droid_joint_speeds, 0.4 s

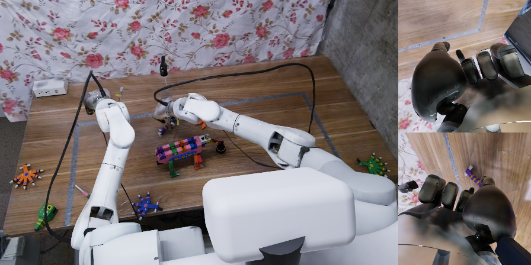R joints 0 -7 -71 -63 -60 2 36, 659 121 73, 14 -13 -98, -81 -59 -4, 29, tips 1 -152 239, 2 -191 240, 9 -149 145, 31 -152 139, 49 -153 126. L joints 34 26 19 -99 82 37 -54, 673 332 167, 21 -2 -98, 72 68 14, 21, tips -31 156 224, -30 185 221, -17 158 128, 3 162 122, 21 171 111. Camera -174 120 1060, 61 -9 -78, -15 -99 0

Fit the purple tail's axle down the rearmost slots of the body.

[0.08, 0.28, -0.16, 0.25, -0.11, 0.00, 0.02, 0.71, 0.000, 0.000, 0.000, 0.000, 0.000, 0.000, 0.000, 0.000, 0.000, 0.000, 0.000, 0.000, 0.000, 0.000, 0.000, 0.00, 0.00, 0.00, 0.00, 0.00, 0.00, 0.00, 0.74, 0.000, 0.000, 0.000, 0.000, 0.000, 0.000, 0.000, 0.000, 0.000, 0.000, 0.000, 0.000, 0.000, 0.000, 0.000]
